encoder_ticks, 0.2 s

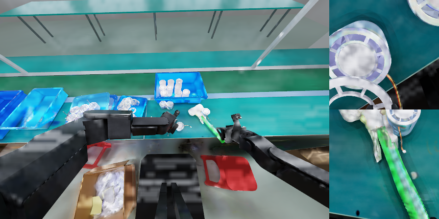R joints 19 55 31 -119 -45 -32 27, 380 -298 183, 63 12 -77, 17 -98 -1, 57. L joints 40 -15 -95 91 54 47 -69, 409 5 101, 3 -1 -100, -60 -80 -1, 12. Torso joints 0. Base. Camera 215 24 692, 50 1 -87, -1 -100 -1
2265,2679,2401,692,1535,1686,2352,57,2508,1883,966,3086,2661,2580,1261,12,0,0,0,2048

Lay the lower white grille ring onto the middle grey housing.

2265,2679,2401,692,1535,1686,2352,58,2503,1897,978,3057,2668,2580,1275,9,0,0,0,2048
